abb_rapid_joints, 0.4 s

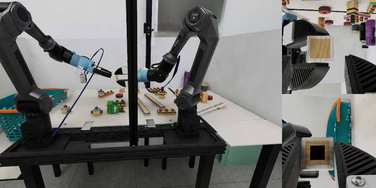R joints 39 79 -17 -21 -52 94, 238 3 178, 55 83 -13, 1 -17 -99, 31. L joints -8 76 -41 -74 65 -66, 236 49 196, 14 -89 -44, 99 16 0, 50. Camera -494 -54 318, 95 -8 -31, -9 -100 0
T_ROB_R: MoveAbsJ [39.3,79.3,-16.5,-20.9,-52.3,94.2], vmax, fine, tool0;
T_ROB_R: g_MoveTo 30.5;
T_ROB_L: MoveAbsJ [-7.9,76.4,-41.3,-73.9,65.4,-66.4], vmax, fine, tool0;
T_ROB_L: g_MoveTo 50.2;

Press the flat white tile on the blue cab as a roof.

T_ROB_R: g_MoveTo 0.0;
T_ROB_L: MoveAbsJ [-11.4,78.0,-40.8,-76.4,62.2,-64.9], vmax, fine, tool0;
T_ROB_L: g_MoveTo 49.3;
